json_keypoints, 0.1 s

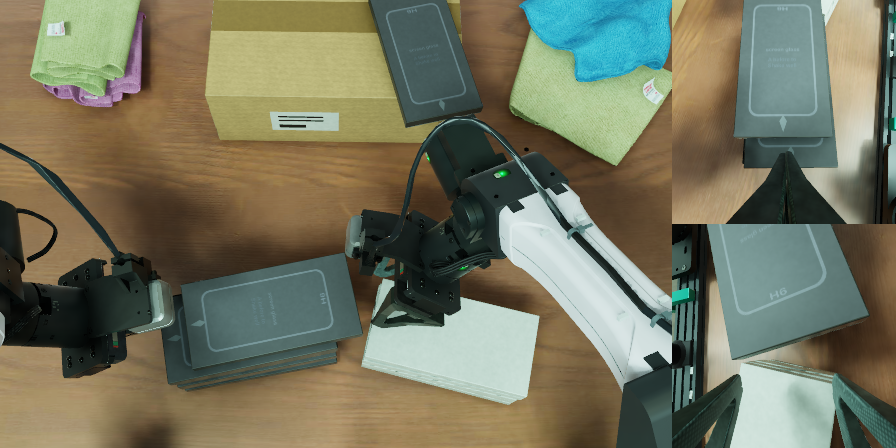R 234 -40 131, -21 58 -79, 95 -6 -29, 61. L 191 203 172, 11 -62 -78, -98 -19 1, 0. Camera 32 11 904, 35 0 -94, 0 -100 0
{"right": {"points": [258.5, -109.1, 226.3, 195.0, -37.6, 143.2, 272.5, -42.6, 119.4]}, "left": {"points": [177.3, 277.2, 265.0, 180.8, 201.2, 171.7, 200.4, 205.0, 171.5]}}

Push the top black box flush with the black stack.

{"right": {"points": [248.9, -94.7, 230.3, 197.8, -45.7, 125.0, 279.0, -31.7, 124.4]}, "left": {"points": [178.5, 277.7, 272.0, 184.8, 202.0, 178.6, 204.5, 205.8, 179.0]}}
